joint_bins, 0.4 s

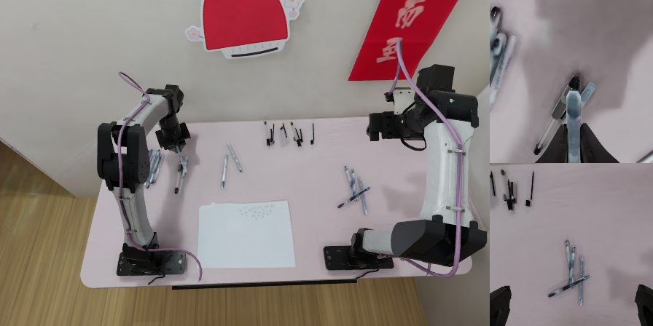R joints -13 75 90 -79 -5 -11, 275 -359 300, 43 -1 -90, -2 -100 0, 90. L joints -8 119 92 -67 0 -31, 373 255 78, -6 1 -100, 37 -93 -3, 8. Camera -160 25 934, 48 0 -88, -2 -100 -1

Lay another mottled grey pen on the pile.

128 128 128 128 128 128 255 157 125 120 134 129 184 14
